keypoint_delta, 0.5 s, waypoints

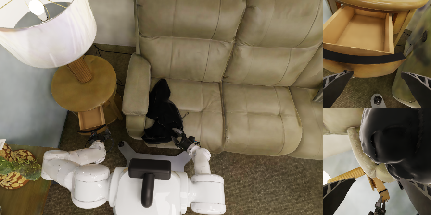R 95 1319 322, -68 28 68, -5 90 -43, 86. L -410 1358 344, -17 68 71, 93 -12 34, 86. Camera 1310, 1 93 37, 100 -2 0

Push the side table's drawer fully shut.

L508497543502477515506495513
